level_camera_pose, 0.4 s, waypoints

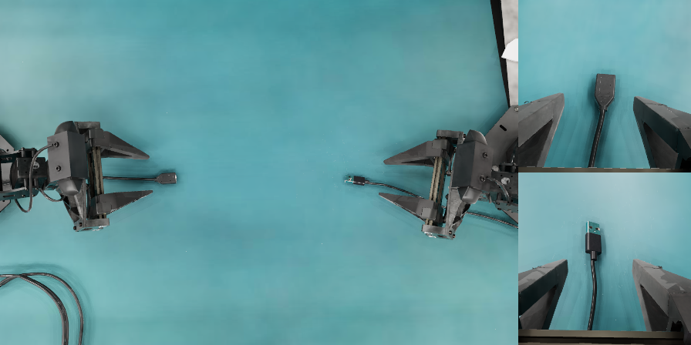R 210 742 138, -84 51 19, 22 0 98, 47. L -172 739 142, 82 55 12, 15 -1 -99, 46. Camera 779, 1 98 20, 100 -1 0
R552685285416551519522500598047 L457685285582555512515499401046

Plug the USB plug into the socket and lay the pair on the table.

R544692285414550510516507598038 L463691285583555507509499400046
